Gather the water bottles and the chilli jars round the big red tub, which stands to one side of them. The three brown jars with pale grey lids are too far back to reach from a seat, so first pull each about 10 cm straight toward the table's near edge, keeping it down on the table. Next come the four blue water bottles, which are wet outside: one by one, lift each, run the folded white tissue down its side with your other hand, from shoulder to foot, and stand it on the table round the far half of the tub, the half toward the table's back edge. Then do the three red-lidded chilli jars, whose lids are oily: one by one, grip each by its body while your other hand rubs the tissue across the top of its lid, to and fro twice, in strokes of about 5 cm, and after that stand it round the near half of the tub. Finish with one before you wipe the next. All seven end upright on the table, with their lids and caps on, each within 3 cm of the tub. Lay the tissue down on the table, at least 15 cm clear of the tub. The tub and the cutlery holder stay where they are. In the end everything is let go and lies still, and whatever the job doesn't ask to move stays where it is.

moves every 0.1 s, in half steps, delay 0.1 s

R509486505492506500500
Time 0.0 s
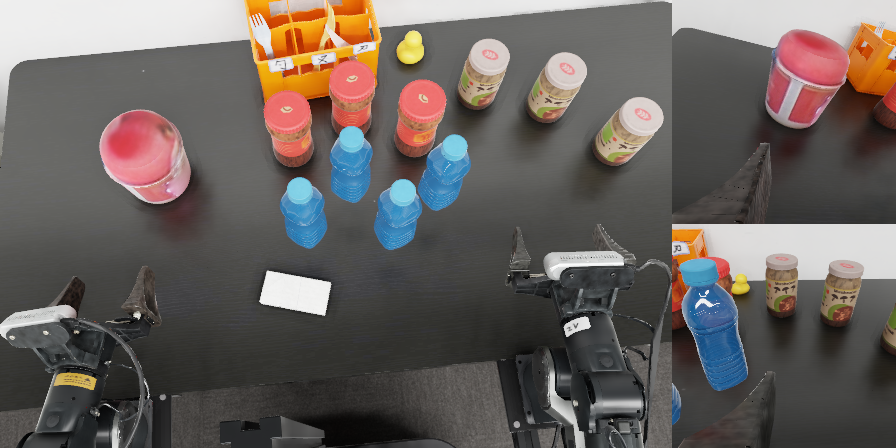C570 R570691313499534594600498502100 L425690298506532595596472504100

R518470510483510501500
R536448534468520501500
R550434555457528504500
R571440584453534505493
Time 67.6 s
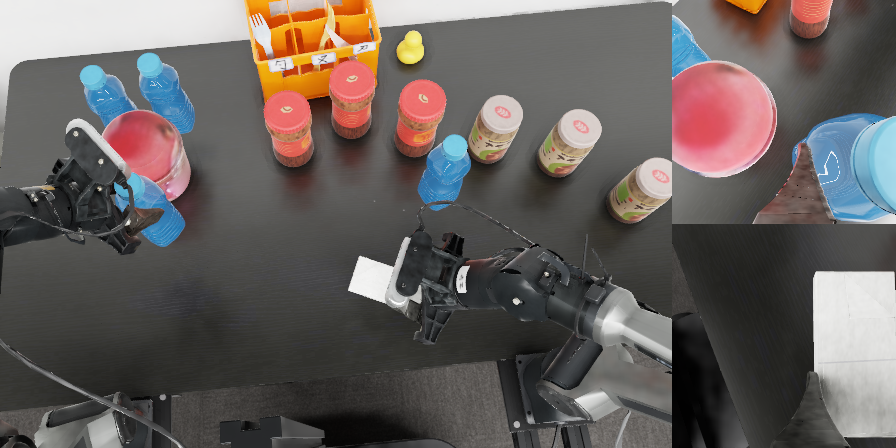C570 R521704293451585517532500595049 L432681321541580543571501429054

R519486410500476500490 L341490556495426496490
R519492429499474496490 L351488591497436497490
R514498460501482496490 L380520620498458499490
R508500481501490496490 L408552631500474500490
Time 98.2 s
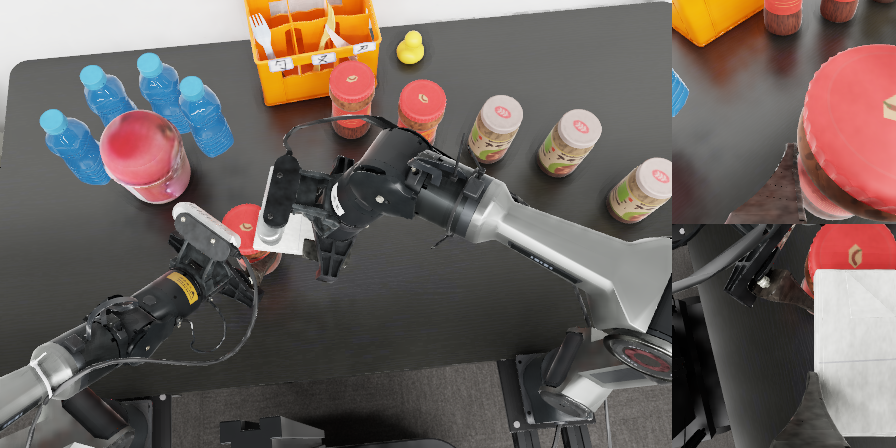C570 R491678307465593505514500599049 L469698312550561562579498438069

R531496493501510504490 L475490492500496500490
R562494487503520509490 L451478489500490500490
R608504474508542523490 L403466489498470499490
R635512470512560535490 L368462494498454501490
R619518473512552531490 L343474509496438501490
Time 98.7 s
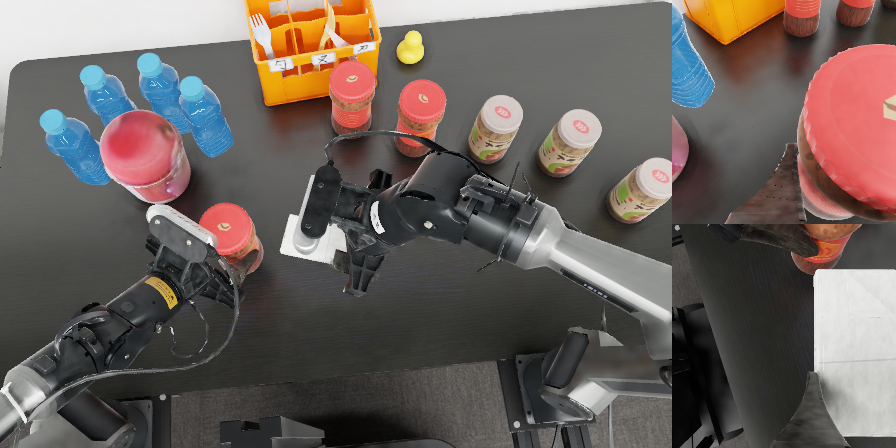C570 R502678302460591512527499596049 L460693311544560567584498446068

R590516479508536521490 L333490521496428501490
R546508493505516512490 L333508540498424501490
R519502499504508507490 L338518553500426500490
R503498503503504505490 L354530560502436499490
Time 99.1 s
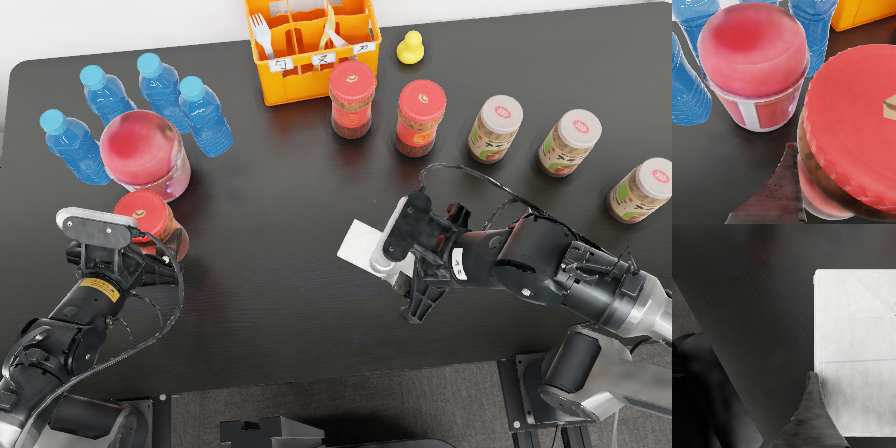C570 R517681298455586523545500589049 L436691315518562577598499478068

L367540566502444499490
L397542559504460499490
L420542549506472500490
L450534539508484500490
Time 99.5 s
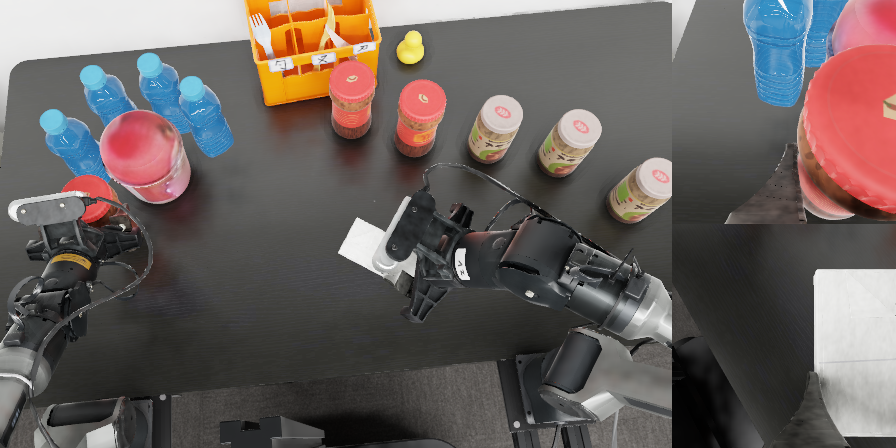C570 R517681299454585524546500589049 L413700324490564576599499514068

L469530533506490500490
L483526522504494499490
L490526514
L491514508
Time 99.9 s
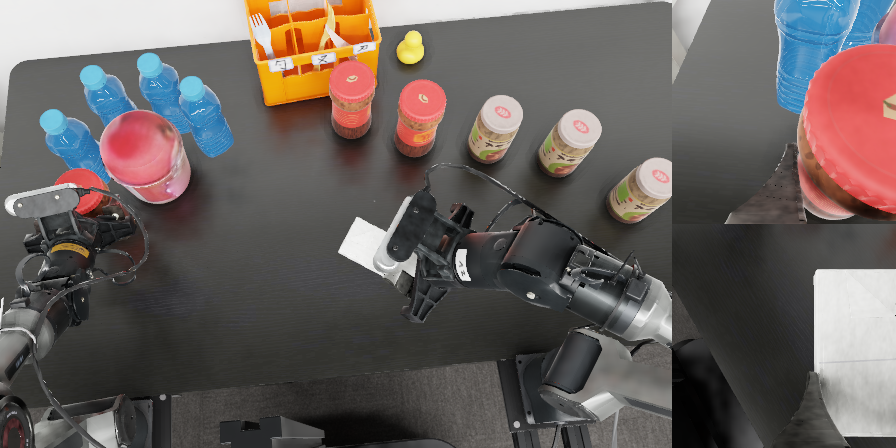C570 R517681299453585525546500589049 L408705329487563577598498518068

L493506504
L494504498
L496504499
L497502497
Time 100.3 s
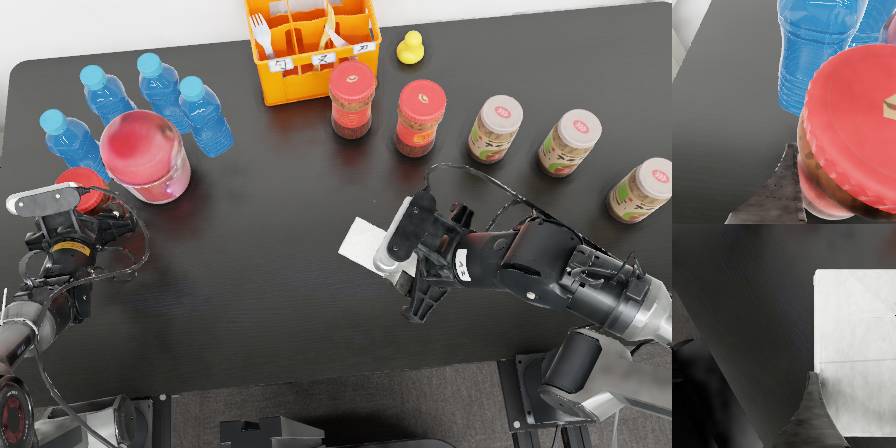C570 R517681299453585525546500589049 L408706330486562577598498519068

L497502497
L497502497
L499502498
hold
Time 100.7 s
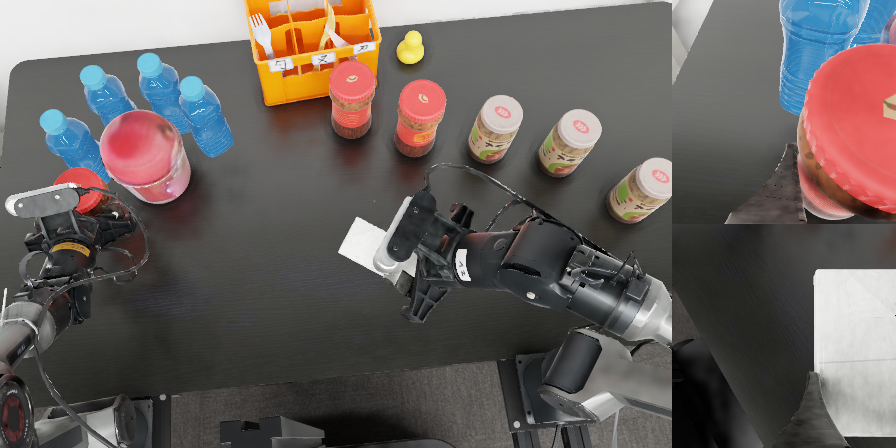C570 R517681299453585525546500589049 L407706330486562577598498519068

hold
L501502498500500500514
L501502498500500500511
L505484483500500500508
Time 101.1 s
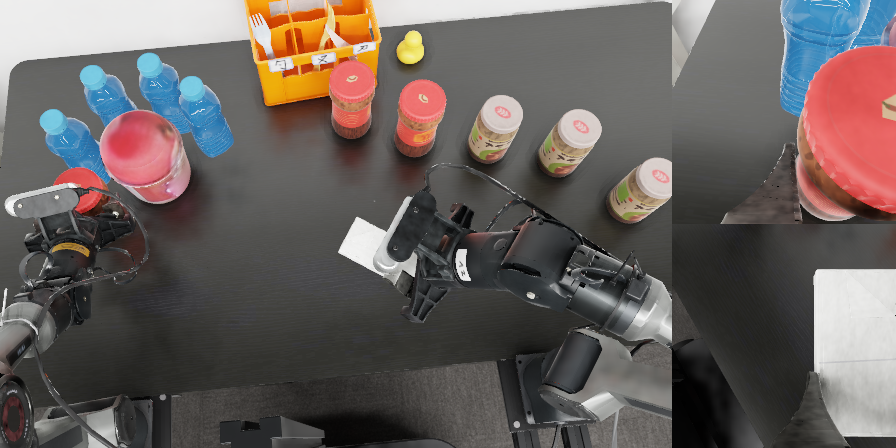C570 R517681299453585525546500589049 L407706331486560579598498520075

L510476461
L532454436492508500500
L550444419486514498500
L596444433484536499500
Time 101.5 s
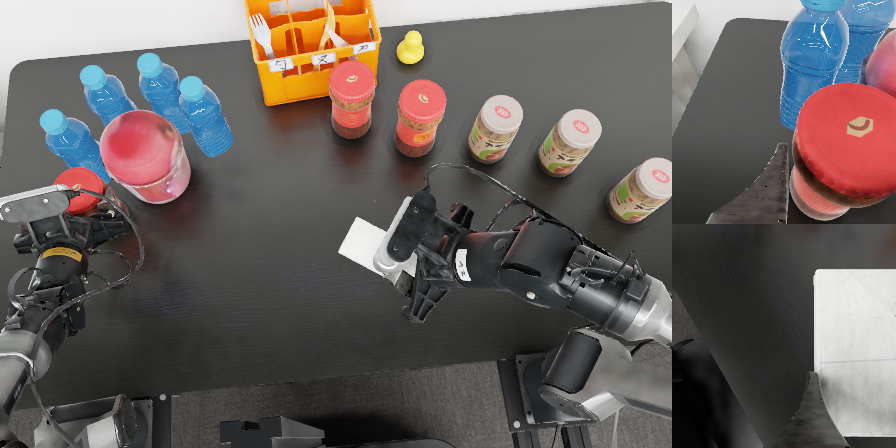C570 R517681299453585525546500589049 L408698328485556582598498520079

L632446456481552501500
L657464499483562501500
L665482529484562504500
L662502553488556505508
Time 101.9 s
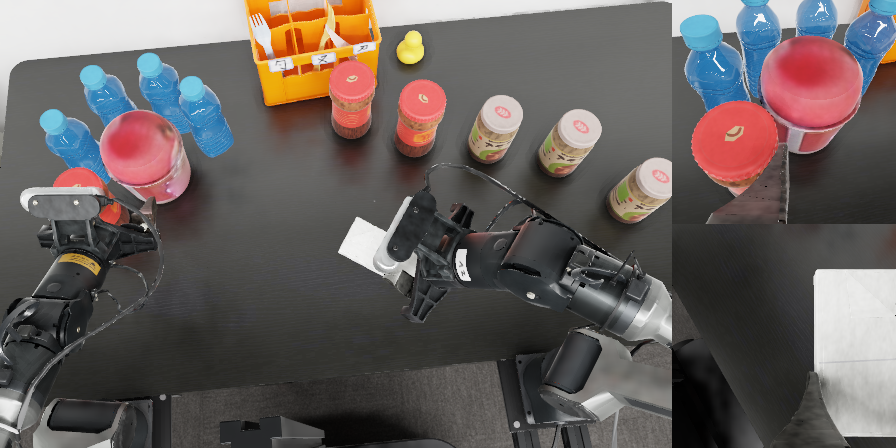C570 R517681299453585525546500589049 L430685323509558581600497491079

L659520567488550505508
L657524577488542505510
L657522581490536505506
L657518583493528504507
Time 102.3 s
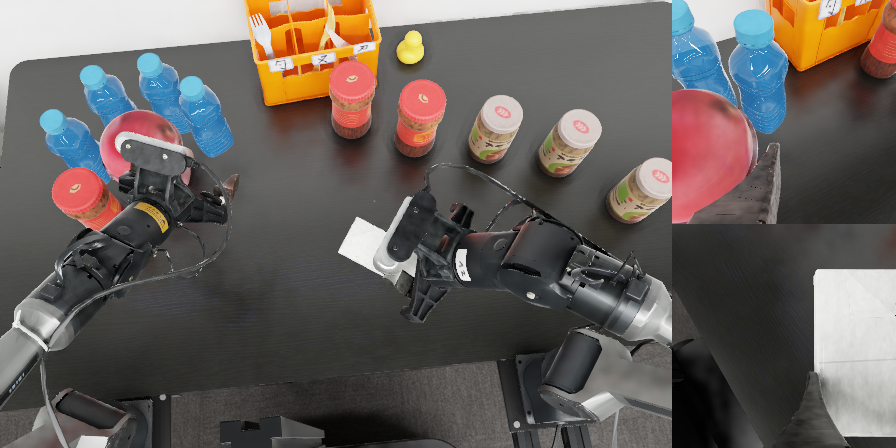C570 R517681299453585525546500589049 L453686333528563573594498466089

L655518580492524506505
L646518576492516506500
L637518571492512506500
L603520552491506508500
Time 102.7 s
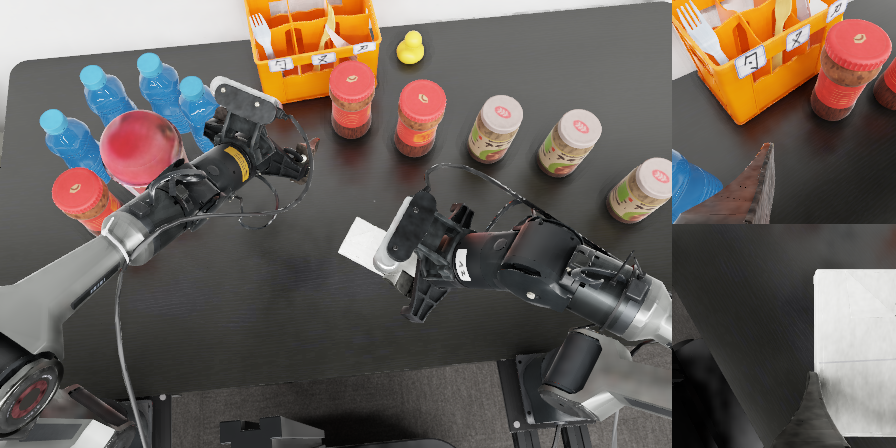C570 R517681299453585525546500589049 L483686351539563567587497451096

L573520535493504508500
L536520513493500508500
L512520502493500508500
L497518495493498508500
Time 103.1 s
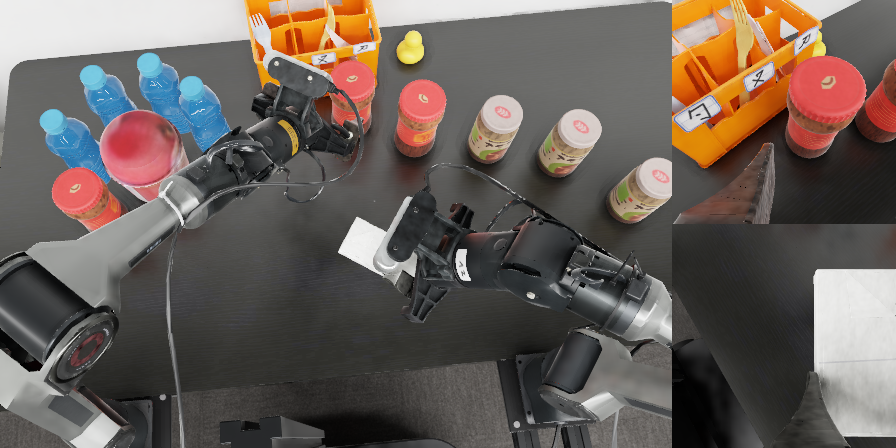C570 R517681299453585525546500589049 L495687357541564565586496449096

L494518492493500508500
L494518492494500507500
L496516493496500507500
L496514493496498507500
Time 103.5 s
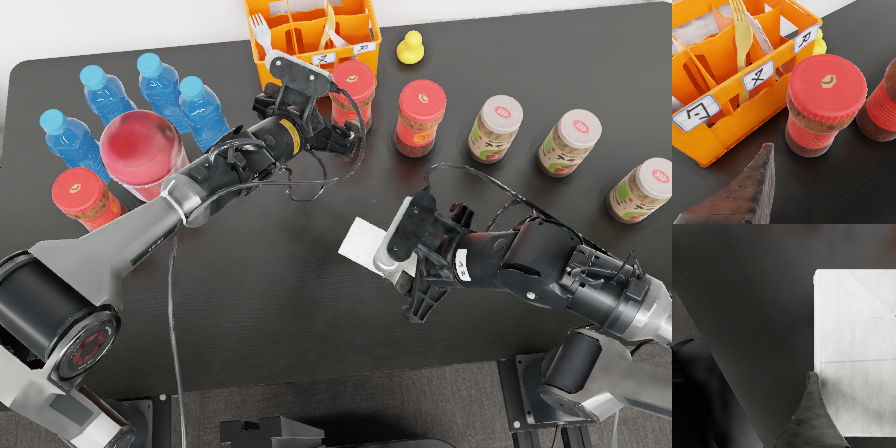C570 R517681299453585525546500589049 L495688358541565564586497449096

L497512495
L499506498
hold
hold
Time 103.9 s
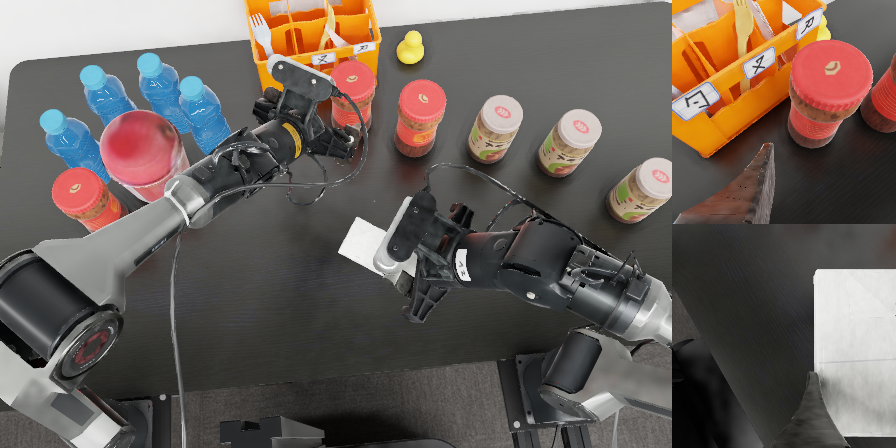C570 R517681299453585525546500589049 L495690357538567563586498450096

hold
hold
hold
L513520521501502498500
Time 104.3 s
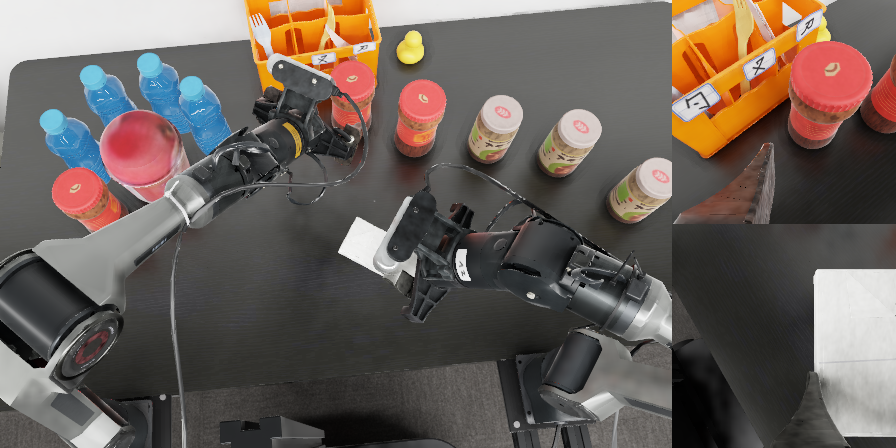C570 R517681299453585525546500589049 L495689357538567564586498450096

L525540541501504498500
L540564568
L545578585
L537566578
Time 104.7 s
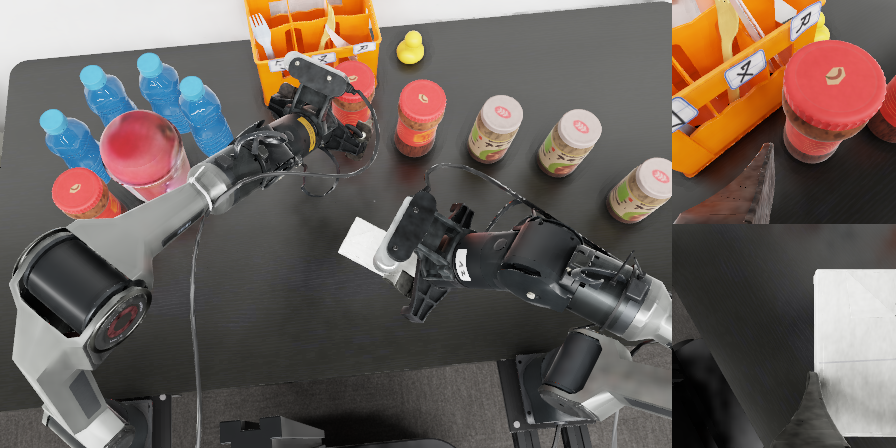C570 R517681299453585525546500589049 L500697363539568562585499448096

L527550563
L514522538503500497484
L506502523503500497484
L498492512503500497492
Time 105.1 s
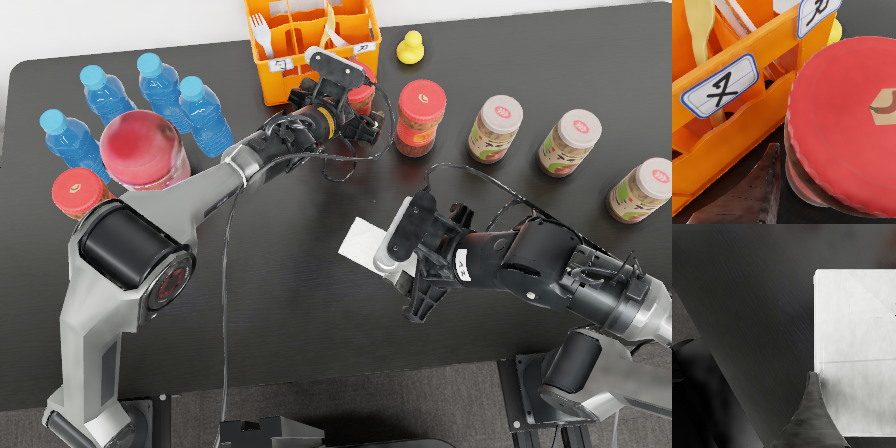C570 R517681299453585525546500589049 L505707371539568562585499448089

L497492510
L496494507
L496492507
L496494505503500497471
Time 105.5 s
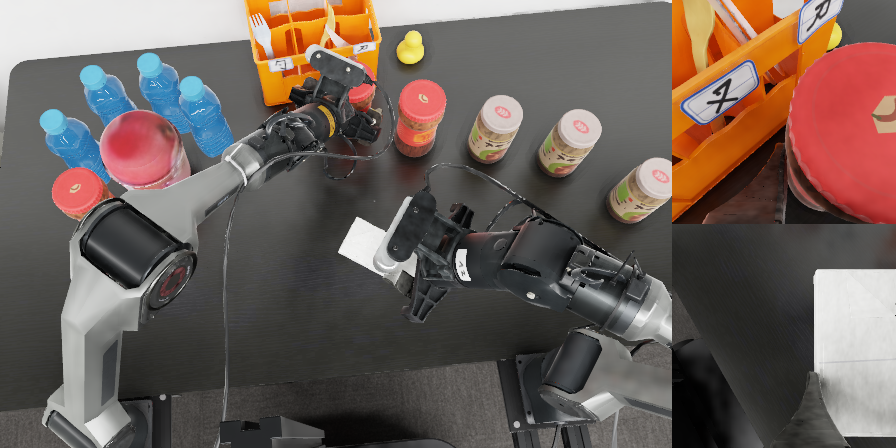C570 R517681299453585525546500589049 L505707372539568562585499447081

L497496503501500498471
L500498500501500498484
L502498499500500500485
L502498499500500500485
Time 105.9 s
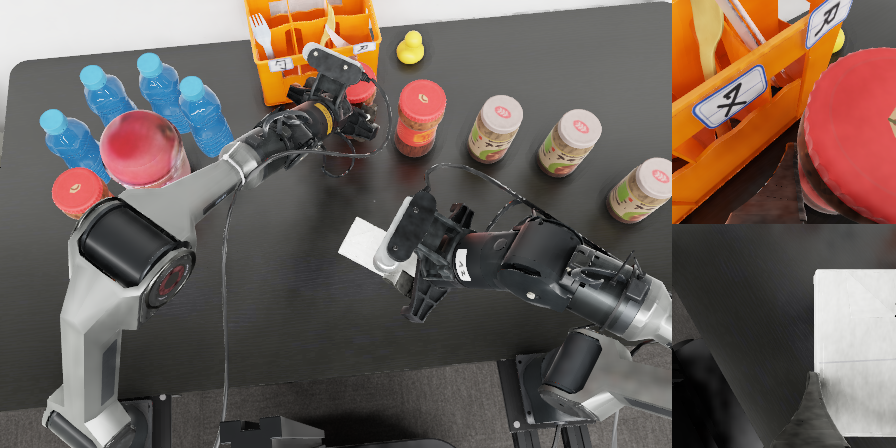C570 R517681299453585525546500589049 L505706373540567562585498448068

hold
hold
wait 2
L496480493500502500490
L492460485502504501490
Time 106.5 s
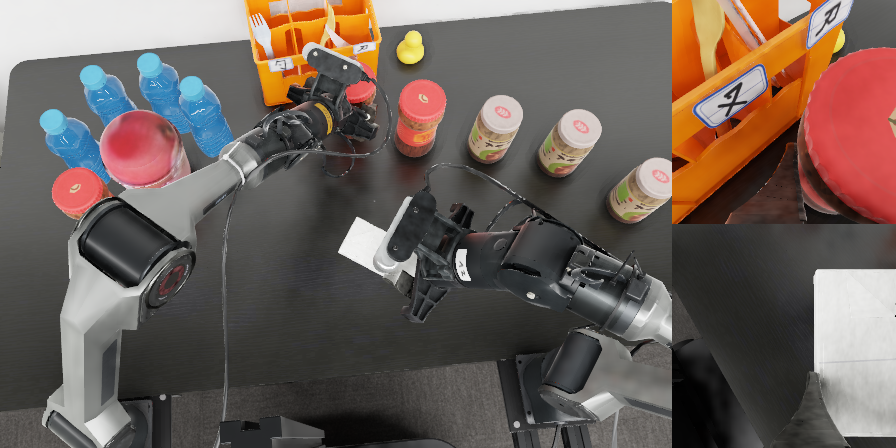C570 R517681299453585525546500589049 L505706373540567562585498448068

L478446456
L469432430502506499490
L455434399506510495490
L452438375508516494490
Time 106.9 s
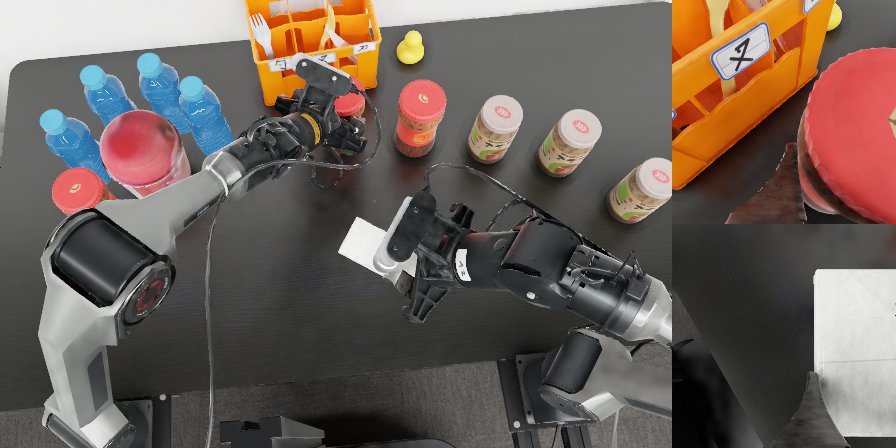C570 R517681299453585525546500589049 L499704364538571559584499447068

L452456360511518493490
L454468356511518491490
R484496506498488493490 L454474356511516491490
R467492511495476488490 L453476358511516491490
